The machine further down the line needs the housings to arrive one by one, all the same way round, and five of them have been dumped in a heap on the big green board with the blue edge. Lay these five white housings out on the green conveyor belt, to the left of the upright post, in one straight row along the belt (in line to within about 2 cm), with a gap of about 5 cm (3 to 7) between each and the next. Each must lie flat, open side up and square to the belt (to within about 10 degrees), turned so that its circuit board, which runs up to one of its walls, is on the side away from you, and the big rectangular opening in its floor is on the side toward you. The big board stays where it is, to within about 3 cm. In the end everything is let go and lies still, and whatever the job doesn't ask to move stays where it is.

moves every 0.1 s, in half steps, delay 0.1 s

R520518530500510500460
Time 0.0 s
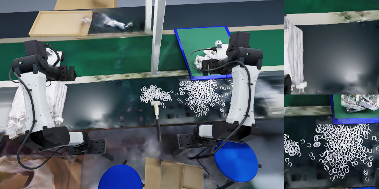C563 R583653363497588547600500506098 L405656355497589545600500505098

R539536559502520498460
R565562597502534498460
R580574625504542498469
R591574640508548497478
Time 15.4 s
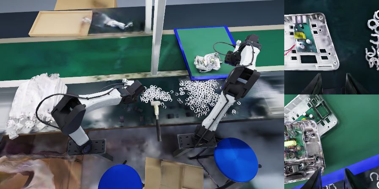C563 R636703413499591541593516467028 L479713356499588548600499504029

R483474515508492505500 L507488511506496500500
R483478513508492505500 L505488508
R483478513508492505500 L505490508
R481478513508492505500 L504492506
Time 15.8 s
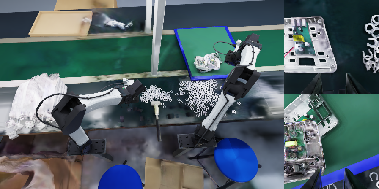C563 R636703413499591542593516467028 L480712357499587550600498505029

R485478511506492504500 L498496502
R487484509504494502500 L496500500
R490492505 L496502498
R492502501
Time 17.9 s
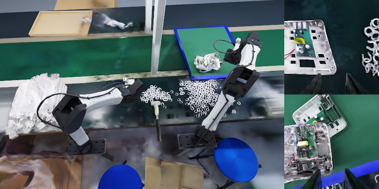C563 R633700415496590544594519471028 L480711358498586551600499506029

R498548550510488501500 L487538559507486492500
R492556556512484505500 L483544569507484492500
R482554547508484507500 L486552555504486494500
R479544538506486506500 L493560540500492498500
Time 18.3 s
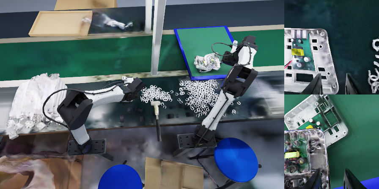C563 R634711419493589544595520474028 L478717365495585552599498512029

R480524528504488506500 L498554522498496500500
R482510521504492504500 L497544512498498502500
R485502515502494504500 L498532506498500502500
R485504509502494504500 L496526504
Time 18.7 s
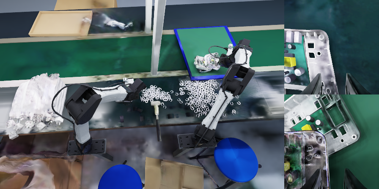C563 R632719422489590542595522478028 L478726367493586550599500514029

R485500509502496504492 L496520504498500500491
R487498507502496504492 L494514504498500500491
R487494507502496504495 L492510501498500500495
R487492507502496504500 L494508502
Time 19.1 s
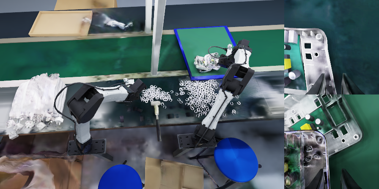C563 R632720422488590541595523478021 L479728368492586550599500514020

R487492507502496504500 L494508502
R489490507504496504500 L494508502
R489490507504496502480 L492508501498500500480
R492492505502498502480 L492506499498500500480
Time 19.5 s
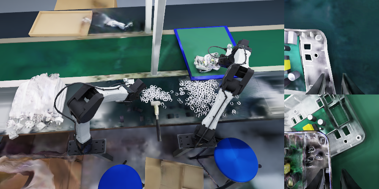C563 R631720422487590542595524479013 L479728368493586550599500515013

R496494504502498500494 L494508496498500502494
R498496502 L496508494
L494506494
L494506494
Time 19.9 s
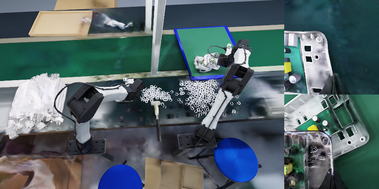C563 R630719423486590542595524480002 L478728369493586550599499515002

R500472502504500498499 L494482494
R502446502510500495499 L494458494
R502420502515500493499 L480432502
R502396504519502489499 L467406511
R496356500525500486499 L443404538
R490330497531500482499 L427410558506500494499
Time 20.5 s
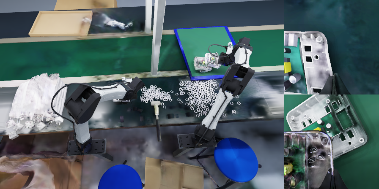C563 R630714423487588545595523481002 L474724368490588546599504515002

R446352468525496484499 L412432567508502495499
R404388440519494485499 L410450567506504496499
R366432417511492487499 L411460565506508496499
R358456417509492487499 L410462567508510495499
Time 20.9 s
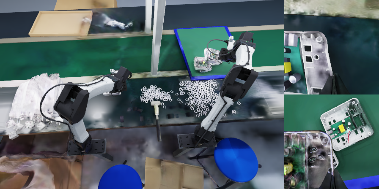C563 R619697416489585551597520487002 L457719378488589545598503519002

R366464419509496485499 L410460571510510495499
R374466420511500485499 L410458575512510495499
R378468418511502485499 L409458579514512495499
R376470418509502487499 L409458583516512495499
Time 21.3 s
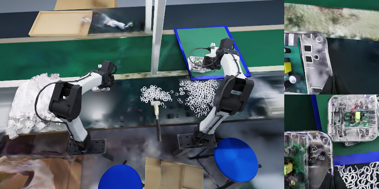C563 R591695399487587548599517497002 L438719385488590542598503520002

R374474420509504487499 L409458589516512495499
R374482420507506489499 L409464591516512495499
R372490420507508489499 L407466589514512497499
R374496424505510490499 L403466587514512497499
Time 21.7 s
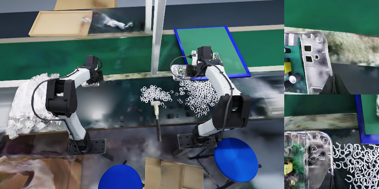C563 R564693384486587547599512507002 L420719394490590543598502520002

R373504430505512490499 L399466582514510499499
R373508438503514490499 L398468578514510499499
R372516450505516490499 L396472572512510499499
R370524464505518490499 L396474570510510499499
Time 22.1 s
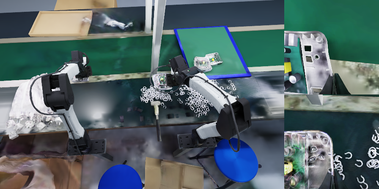C563 R536695371485588545598508516002 L401719404490589544598501520002

R364532491507518491499 L394474568510510499499
R359530513511518493499 L392474566510510501499
R357534535512516495499 L393476564510510501499
R356540549514514497499 L391478562508510501499
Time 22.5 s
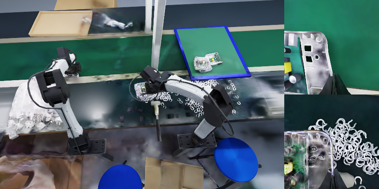C563 R510704364490591540598502520002 L382721412491589545598500519002

R363548555514512499499 L391478558508508499499
R367552558514510499499 L391478556506508498499
R404548549514510499499 L410478545506508498499
R437542541514510499499 L427480538504508498499
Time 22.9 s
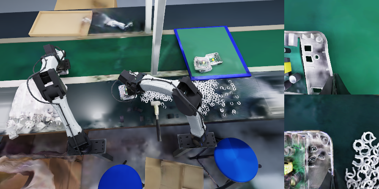C563 R485716369491591540598500521002 L361722421491588547598500519002

R480520528512510499499 L466480521504508496499
R494500530514510501499 L491478515504508496499
R498484528514510501499 L508476507504508496499
R498482528516510503499 L507470515506506498499
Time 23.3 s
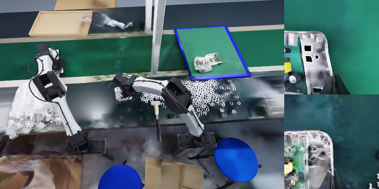C563 R479722370492592539598499521002 L354724423492589545598500518002

R500484526514510501499 L502468520510504501499
R506488523512510499499 L500466522510502501499
R506488521512510499499 L500468520510502501499
R506488521512510499499 L500468520510502501499
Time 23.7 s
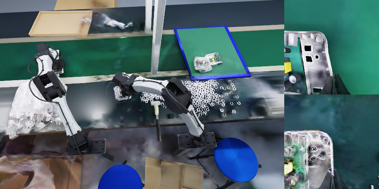C563 R478721371492591540598500520002 L354723422493589544599499517002

R505490518510508499499 L501472518510502501499
R503492514508504501499 L501482512506502500499
R501494510506502500499 L501490508
R502498506 L502492506
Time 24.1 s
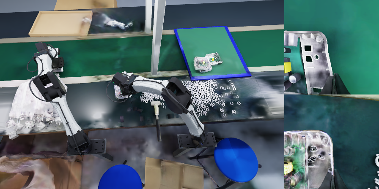C563 R479720373493589545599499517002 L354720424493588547599499516002

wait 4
R502502498
R502502496
R502502496
R502502496
R502502496
hold
hold
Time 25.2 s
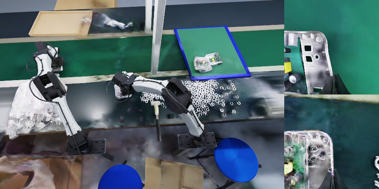C563 R479720374494589546599498517002 L354719425493587548599499516002

hold
hold
hold
hold
hold
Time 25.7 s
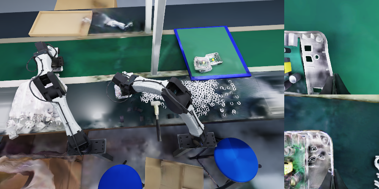C563 R479720374494589546599498517002 L354720425493587548599499516002

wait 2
R500524500500502500499 L498524502500502500499
R500550500 L500550504500506500499
R500556500 L500558504
R498556502 L502554506
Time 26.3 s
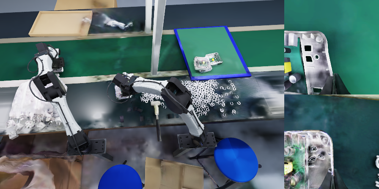C563 R480723373494589546599498517002 L354724424494588547599499515002

R496540504 L499528508
R494526504 L499510508
R494516504 L502508502
R496516502 L504508502
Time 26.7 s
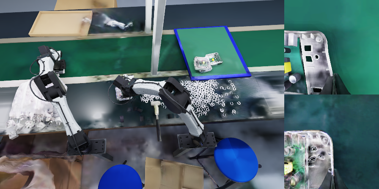C563 R480727374494589546599498517002 L354728425494587548599499514002

R498516502498502500515 L504508500500502498515
R500518500498502500515 L504508500500502498515
R500516500498502500512 L504508498500502498512
R500512498 L504506498
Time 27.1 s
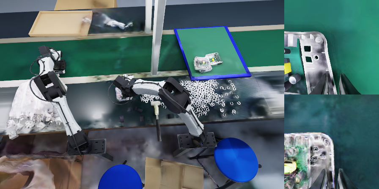C563 R479728374493589546599499516015 L354728425494587549599499513015

R502508498 L502504498
hold
R498474502504500504500 L498472502504500502500
R494446504507500511500 L496444506510500505500
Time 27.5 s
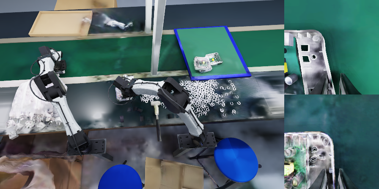C563 R479729374494589546599499516016 L354729425495587549599499513016

R490418505509500515500 L493418508513498507500
R487392509512500521500 L493390509517498509500
R514366503514500521500 L524362502519500512500
R543356495512502521500 L555342494521500512500
R592372481507502513512 L602360474515498509512
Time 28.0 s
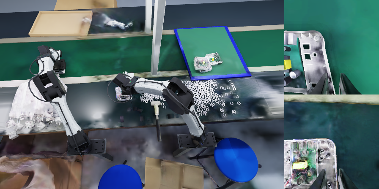C563 R479718374488586549599505516016 L356724424495587550599499512016

R628392476502504504512 L637384473511498507512
R655416470496504496506 L657416464504496504507
R659426464495502492500 L656436460502494502500
R661434469493500491500 L644446449500490500500
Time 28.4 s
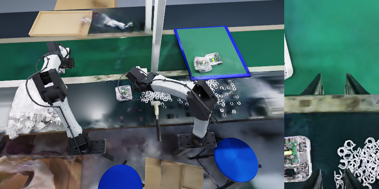C563 R498703371487585551599508511027 L380713417497587550600499507028

R662438475493500491500 L637448443500488500500
R665446491493500491500 L633448438504486502500
R664454501493498491500 L634450434506486502500
R659464517494496494500 L634458430506486502500
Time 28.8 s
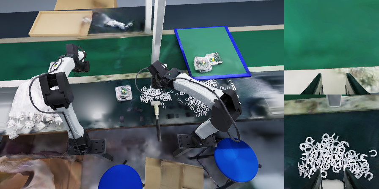C563 R525693370493587550600506504027 L407711406500590545600497505028

R654470528494492496500 L632460430506486502500
R643476543496490498500 L628466428506484502500
R634476555496488500500 L626468424506484500500
R621472570500486502500 L625472422506482500500
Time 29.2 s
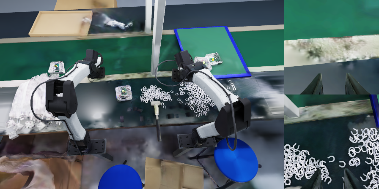C563 R553690378498589546600504496027 L433711393502591542600497503028

R614470585504484504500 L623476419506482500500
R611476591506484504500 L621480415506482500500
R609480593506486504500 L617484411504480502500
R601488598506486504500 L609484412504480502500
